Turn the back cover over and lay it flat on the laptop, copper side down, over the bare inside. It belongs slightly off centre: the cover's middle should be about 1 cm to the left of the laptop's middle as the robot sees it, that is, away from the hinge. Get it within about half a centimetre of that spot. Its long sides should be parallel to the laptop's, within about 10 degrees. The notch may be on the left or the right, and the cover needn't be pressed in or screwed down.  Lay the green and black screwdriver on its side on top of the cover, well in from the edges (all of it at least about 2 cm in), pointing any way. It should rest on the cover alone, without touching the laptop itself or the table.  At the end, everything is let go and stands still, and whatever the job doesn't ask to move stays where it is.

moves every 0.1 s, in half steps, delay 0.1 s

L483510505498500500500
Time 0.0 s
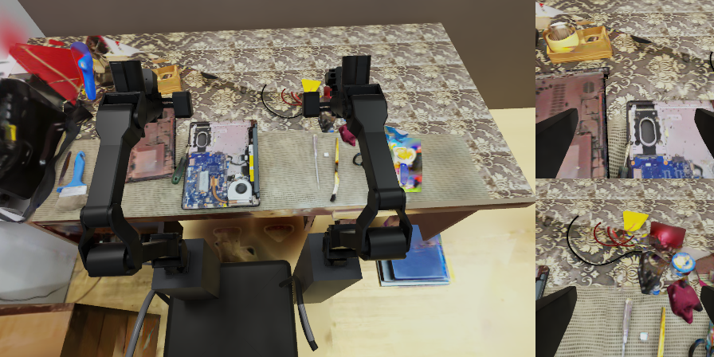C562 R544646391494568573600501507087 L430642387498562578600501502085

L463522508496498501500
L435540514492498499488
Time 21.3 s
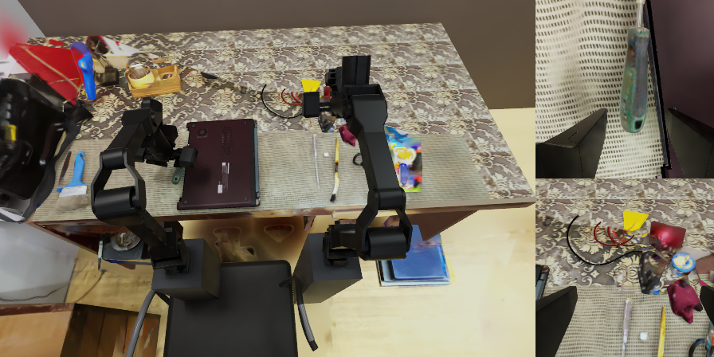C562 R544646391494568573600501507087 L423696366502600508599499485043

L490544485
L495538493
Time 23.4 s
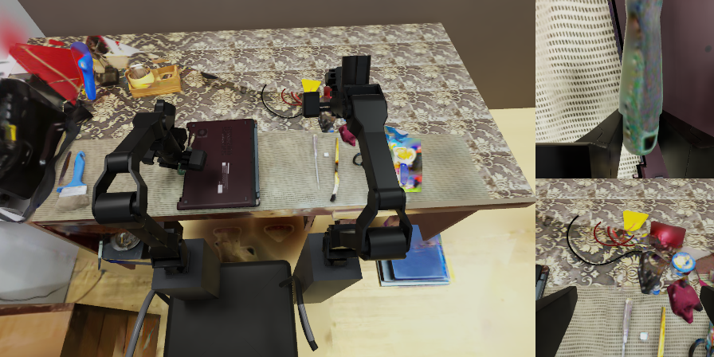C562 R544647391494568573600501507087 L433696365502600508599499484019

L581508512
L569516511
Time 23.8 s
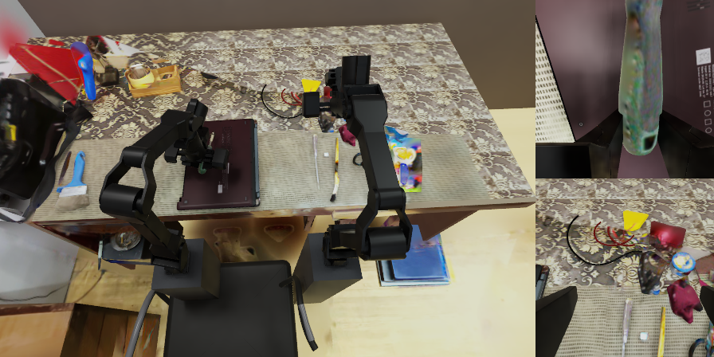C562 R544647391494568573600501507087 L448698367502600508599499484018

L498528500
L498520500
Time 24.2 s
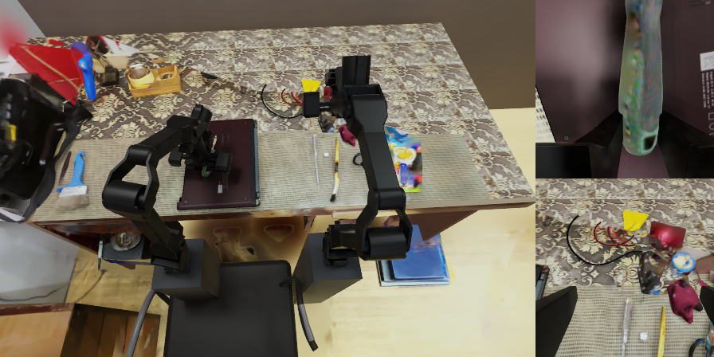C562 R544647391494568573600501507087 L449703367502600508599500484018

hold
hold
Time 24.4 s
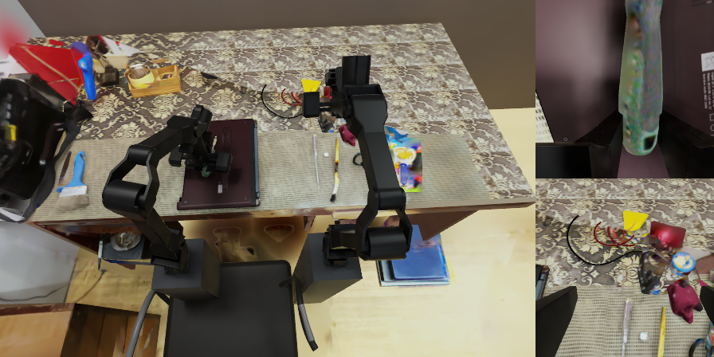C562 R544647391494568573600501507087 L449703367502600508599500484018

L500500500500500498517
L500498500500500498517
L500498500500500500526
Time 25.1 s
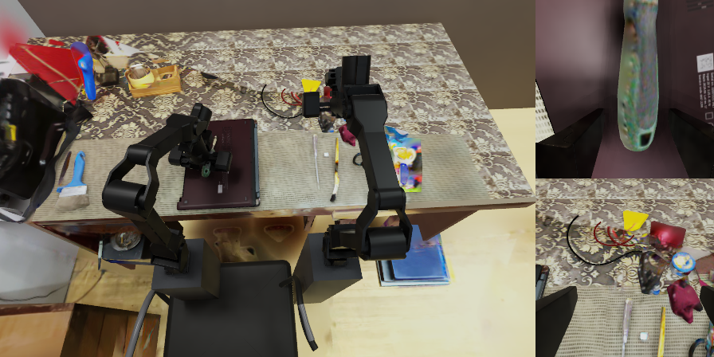C562 R544647391494568573600501507087 L449699367502600508599499484052

L508428499500498498514
L533424505503490495518
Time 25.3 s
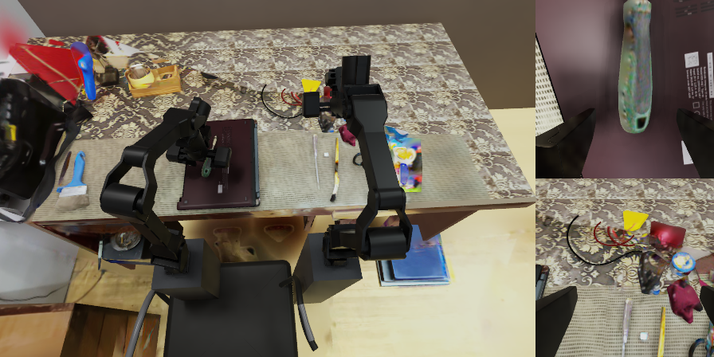C562 R544647391494568573600501507087 L449694368502600508599499485064

L558426509505482493508
L570438509505478493513
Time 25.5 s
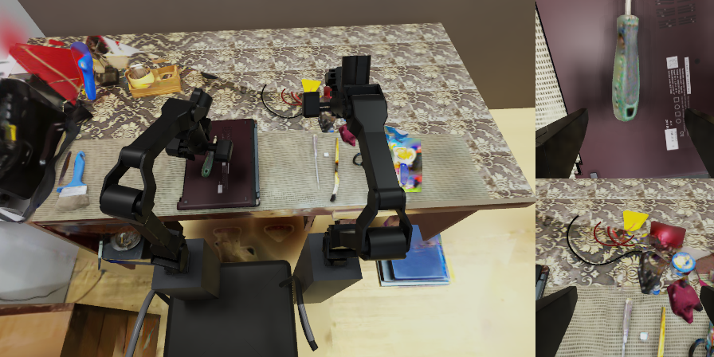C562 R544647391494568573600501507087 L453686369503599510599498488074

L571446511505478493506
L554464508503484495508
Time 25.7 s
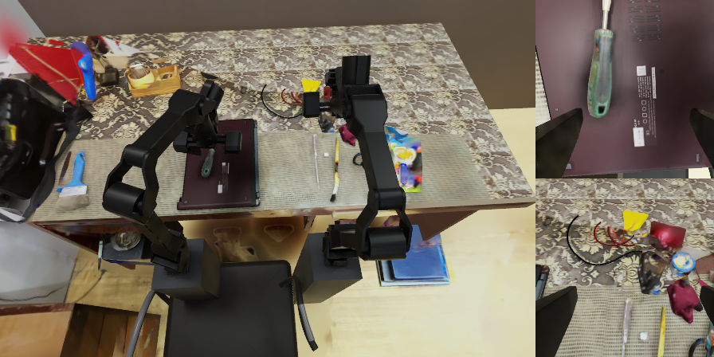C562 R544647391494568573600501507087 L461680370504599512600496496080

L537476504503488495500
L514490502
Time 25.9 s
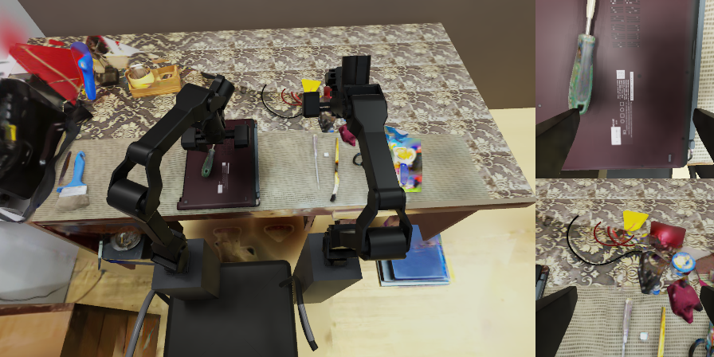C562 R544647391494568573600501507087 L466677371505599514600495502084

L504496499
hold
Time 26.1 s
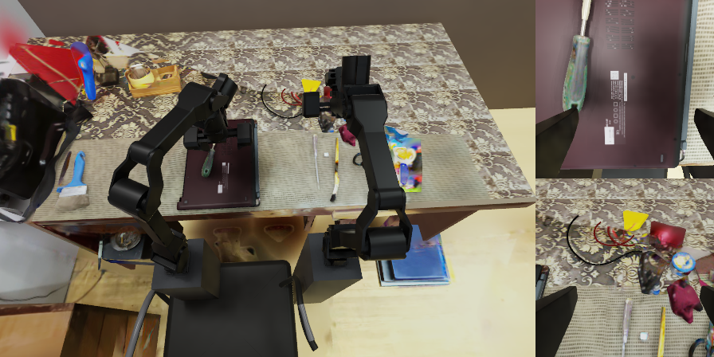C562 R544647391494568573600501507087 L467676371506599515600494503084

hold
hold
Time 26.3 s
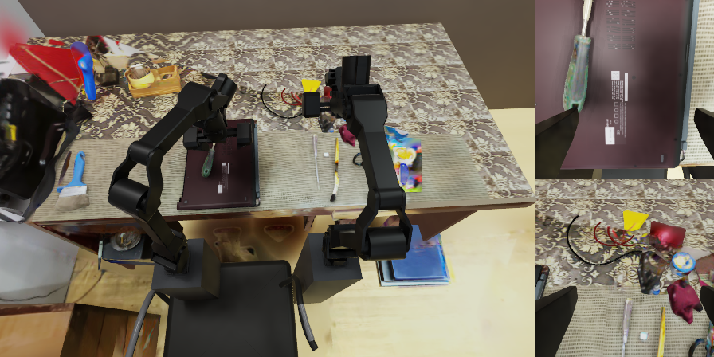C562 R544647391494568573600501507087 L467676371506599515600494503084

hold
hold
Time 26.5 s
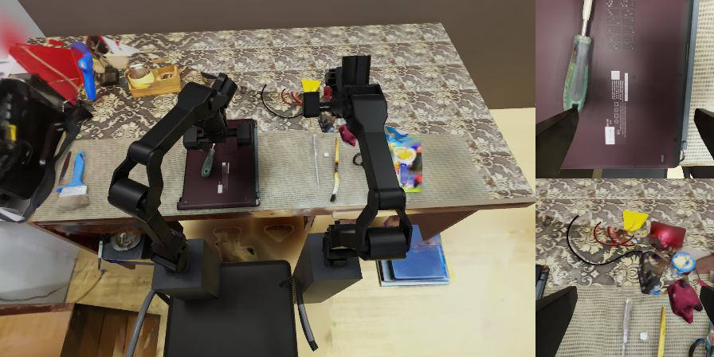C562 R544647391494568573600501507087 L467676371505599515600494503084

hold
hold
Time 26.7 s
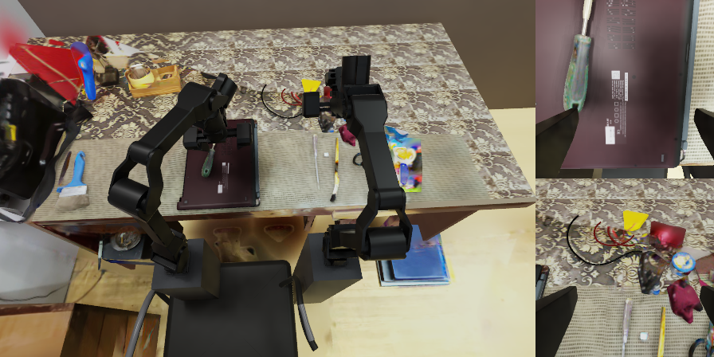C562 R544647391494568573600501507087 L467676371505599515600494503084

hold
hold
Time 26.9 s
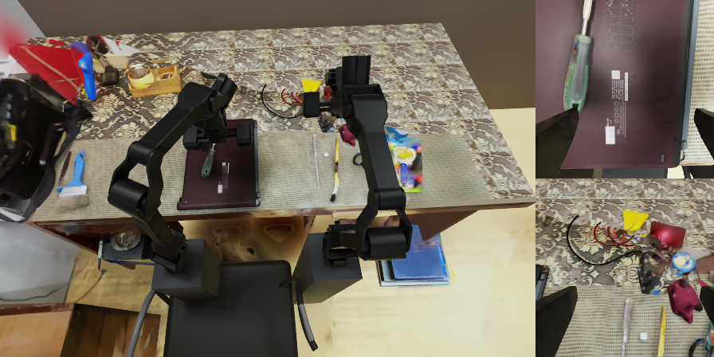C562 R544647391494568573600501507087 L467676371505599515600494503084

hold
hold
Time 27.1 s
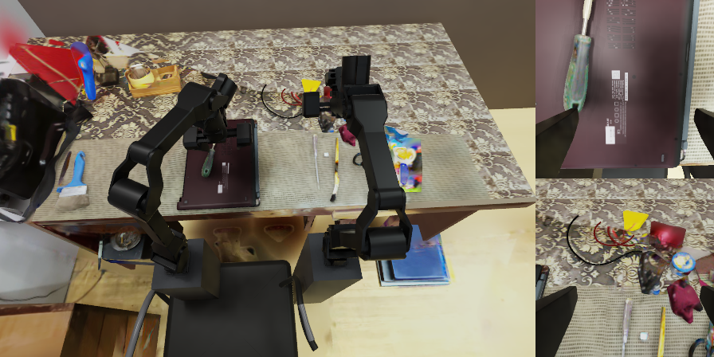C562 R544647391494568573600501507087 L467676371505599515600494503084

hold
hold
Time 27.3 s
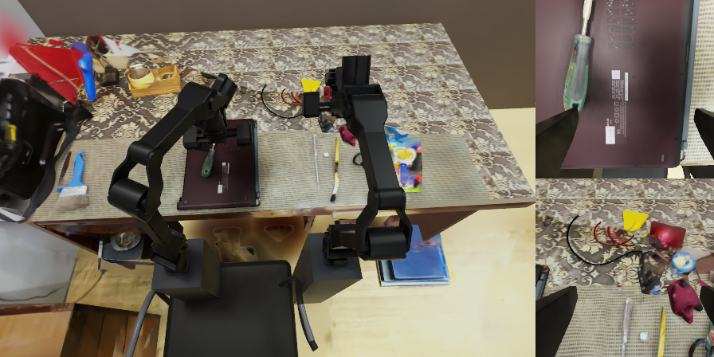C562 R544647391494568573600501507087 L467676371505599515600494503084

done
